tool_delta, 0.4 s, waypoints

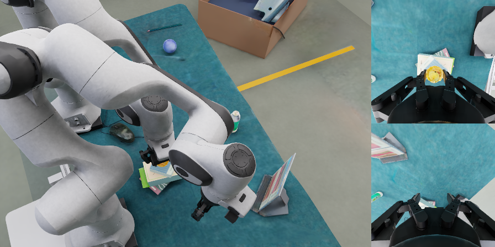R 61 869 316, -14 99 10, -60 0 -80, 75. L -79 958 499, 0 100 0, -92 0 -39, 43. Camera 1080, 0 83 56, 100 0 0

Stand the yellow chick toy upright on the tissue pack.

R501500501500500500501 L502499509500500500482
